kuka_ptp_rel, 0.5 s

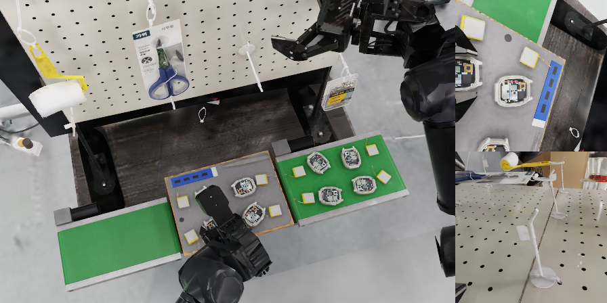R joints -52 -25 12 -89 -21 43 54, 645 -140 594, 54 83 -14, 84 -52 13, 107. L joints -22 6 -51 -83 74 17 80, 464 9 128, 53 21 -82, 37 -93 1, 41. Camera 161 56 1198, 40 -10 -91, -25 -97 0

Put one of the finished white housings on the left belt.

L: PTP_REL {A1 -1.89, A2 5.97, A3 0.64, A4 -8.79, A5 6.80, A6 3.77, A7 4.41}
L: GRIP(20.4)
